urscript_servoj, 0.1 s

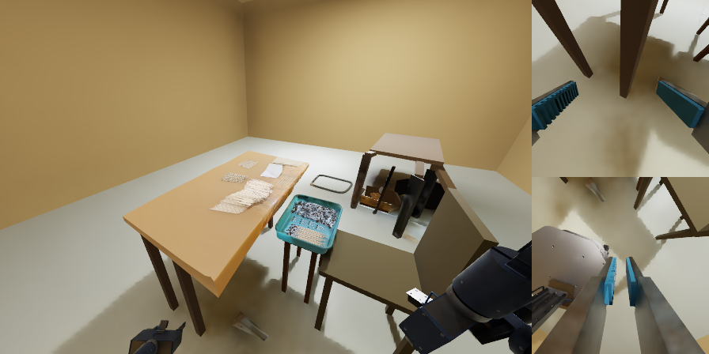R joints 165 -78 50 130 101 -136 -87, 328 -312 80, 12 5 -99, 34 -94 0, 11. L joints -100 -104 68 -36 40 -6 -13, 578 415 -420, 74 -1 -67, -2 -100 -1, 92. Torso joints 379. Base. Camera 141 -1 541, 90 0 -44, 0 -100 0
servoj([2.8851, -1.3678, 0.8781, 2.2662, 1.7645, -2.3668, -1.5197]) # right
rq_move(223) # right
servoj([-1.7414, -1.8137, 1.1853, -0.6212, 0.6943, -0.1020, -0.2285]) # left
rq_move(1) # left
set_torso([0.379])
set_base([0.000, 0.000, 0.0000])

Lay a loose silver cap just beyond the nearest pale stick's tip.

rq_move(225) # right
set_base([0.009, -0.003, 0.0204])
